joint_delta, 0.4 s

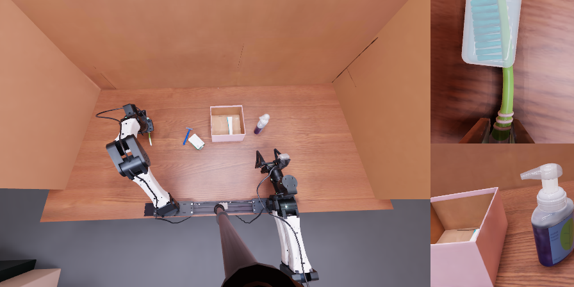R joints 4 2 2 -7 -7 12, 239 -215 168, 97 18 -13, 15 -97 -21, 91. L joints 23 128 91 -35 3 11, 458 432 14, 32 7 -94, 20 -98 -1, 12. Camera 36 39 894, 33 -1 -94, -3 -100 0

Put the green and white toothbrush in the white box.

L485475563428496491489
